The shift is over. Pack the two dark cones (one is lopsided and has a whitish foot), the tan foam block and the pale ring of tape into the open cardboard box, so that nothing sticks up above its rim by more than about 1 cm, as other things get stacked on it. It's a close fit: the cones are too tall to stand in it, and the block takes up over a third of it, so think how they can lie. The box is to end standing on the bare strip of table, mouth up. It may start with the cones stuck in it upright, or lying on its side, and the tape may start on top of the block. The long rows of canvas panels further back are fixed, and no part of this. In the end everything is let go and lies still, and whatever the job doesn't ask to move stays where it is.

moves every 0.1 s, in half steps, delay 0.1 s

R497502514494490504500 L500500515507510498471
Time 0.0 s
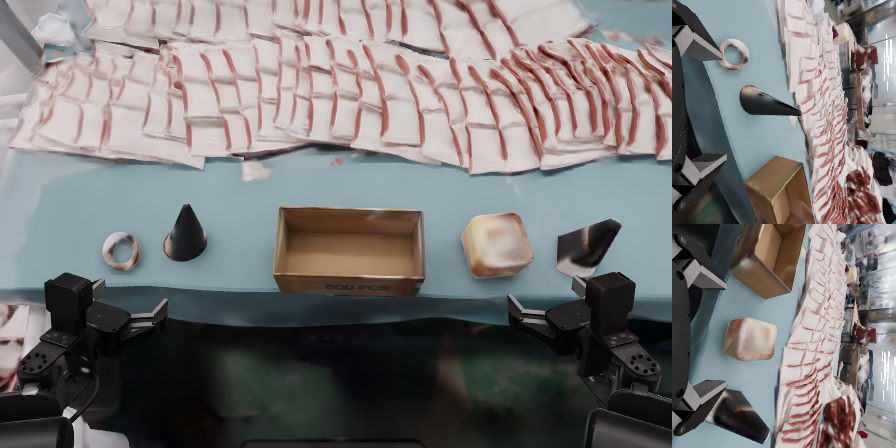C564 R585676308481556581597496526107e580672192 L421680307522558578596503471107e415669189

R495504530489482506500 L501500530512520496471
R498502549484480507500 L495510535512524496479
R492506559480478507500 L495508539517528496495
R493504568477488499500 L496508537517526496500
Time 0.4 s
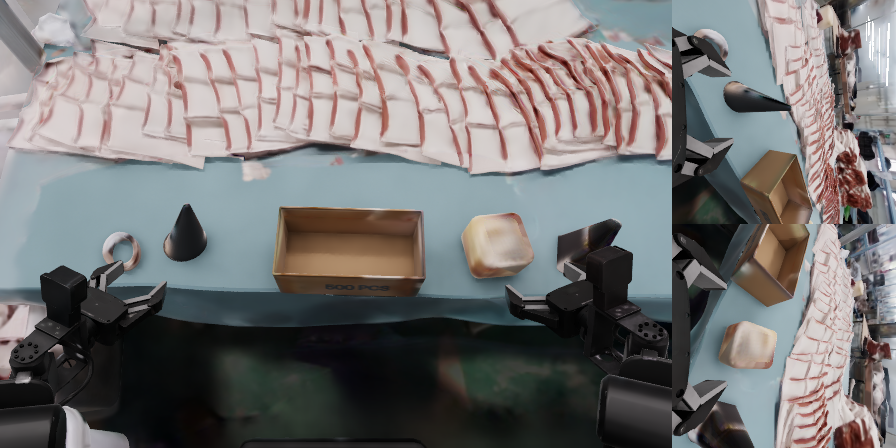C564 R583678314468563571593504537107e590670204 L422680313536549579590504457079e411667189

R492504570476498495500 L497508535515524495500
R491496555485500494500 L498506527510516497500
R494500547494506493500 L496504531510518497500
R496502526491510494500 L501500520508514497500
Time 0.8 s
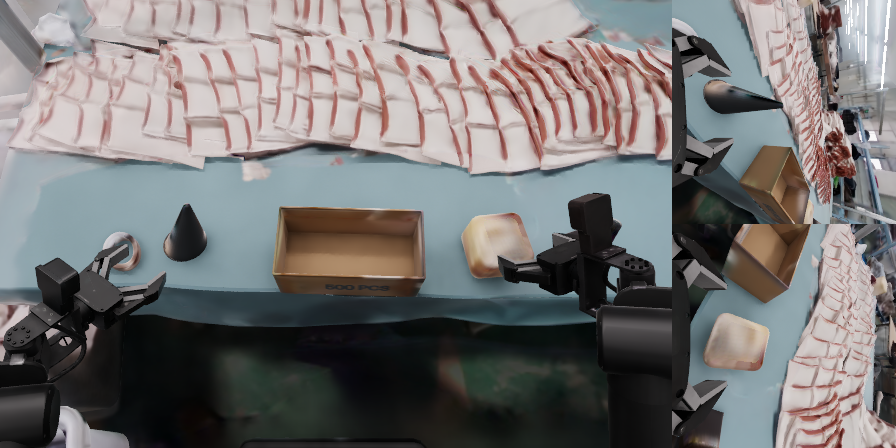C564 R582679326469572562592507538107e600665224 L422681320550540577582507443079e407666194

R493502523485514494500e581422545 L496502522508512497500
R509494521485518490500e580418547 L501500520508514497500
R508488524485522490500e561428558 L497502525510514497500
R509486527485526488500e540442561 L501500526510516497500
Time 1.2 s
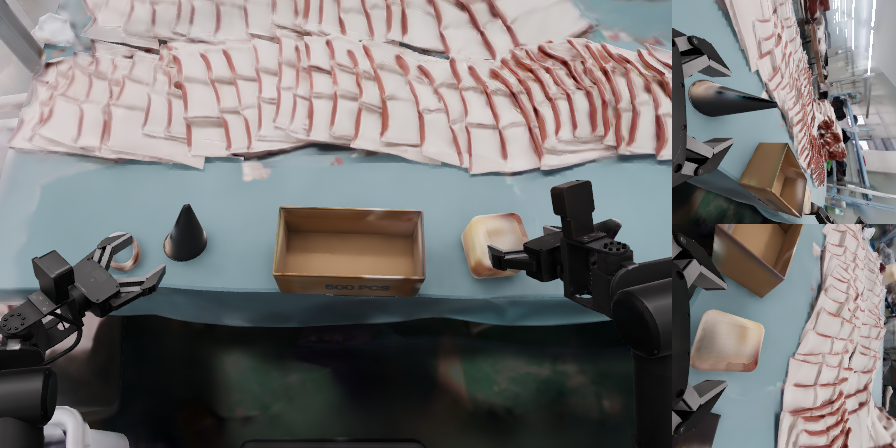C564 R580682331474576559594506533107e606659230 L421681324559534573576509435079e405667200

R509486525487524490500e522458560 L499502523508514497500
R508488523488522491500e510470551 L499500519507510498500
R506492517493512495500e511476528 L499502513504506500500
R502500512497506497500 L500500511504506500500
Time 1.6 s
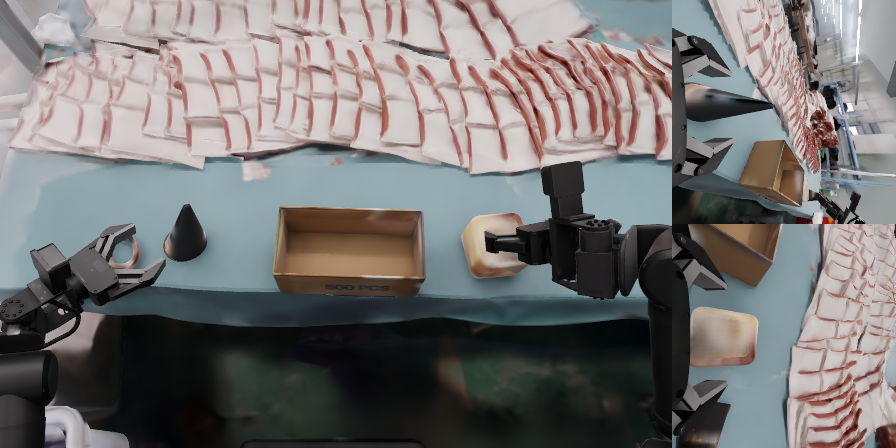C564 R581680334486582556598503520107e610652238 L421681328566529570570511429079e403667206

R502502507497506497500 L500500511504506500500
R496502509496506499500e516476508 L499500513504508500500
R498500510497508497500e524468505 L499500513505508498500
R506502507496508494500 L499498513505506498500
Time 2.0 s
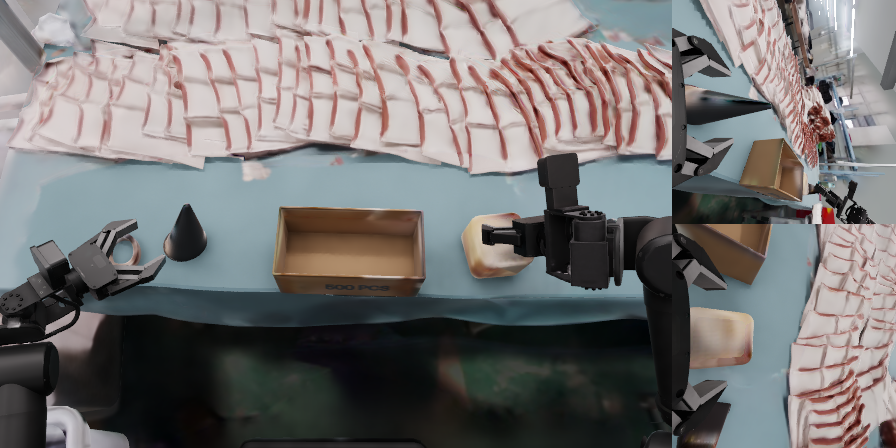C564 R581680337490583555599501515107e611649241 L421682330569526567566513426079e403667209

R499504504 L501500509
Re513482499 L500498504
Re515484495
hold
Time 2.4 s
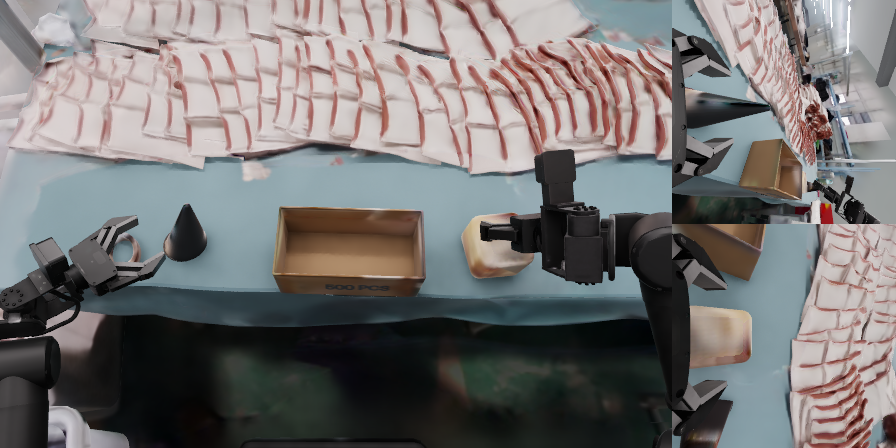C564 R581681337493584554599500512107e614646241 L421682331571525566565514425079e403668212

hold
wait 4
R500516506 L511508511
R499532513 L520516521
R497550514e503496497 L533526530
